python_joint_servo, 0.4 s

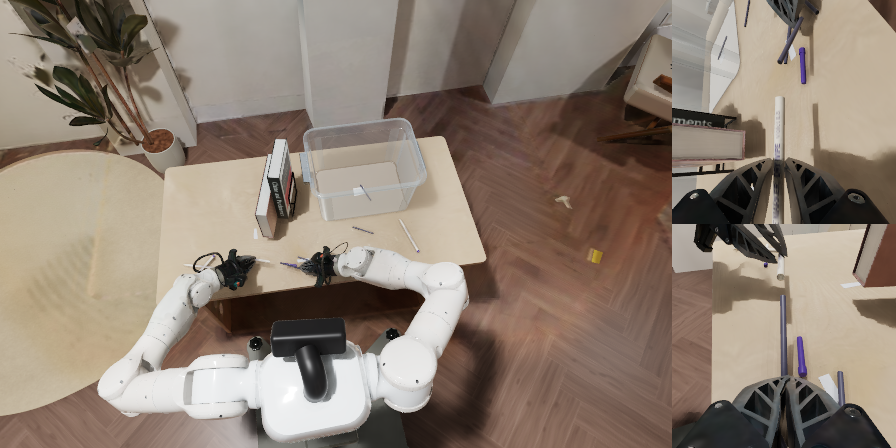R joints -24 -55 -19 -81 61 -4 17, 429 51 31, 20 81 -55, 97 -24 0, 4. L joints 84 -27 -59 -95 19 -19 -21, 455 224 65, 58 -57 -58, -63 15 -77, 8. Camera -114 -45 1360, 47 -2 -88, -6 -100 0
right.servo_j([-0.412, -0.954, -0.337, -1.420, 1.060, -0.070, 0.294])
right.gripper.move(0.004)
left.servo_j([1.468, -0.465, -1.029, -1.666, 0.337, -0.324, -0.363])
left.gripper.move(0.008)

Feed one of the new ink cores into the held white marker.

right.servo_j([-0.439, -1.012, -0.320, -1.380, 1.065, -0.102, 0.284])
right.gripper.move(0.000)
left.gripper.move(0.000)
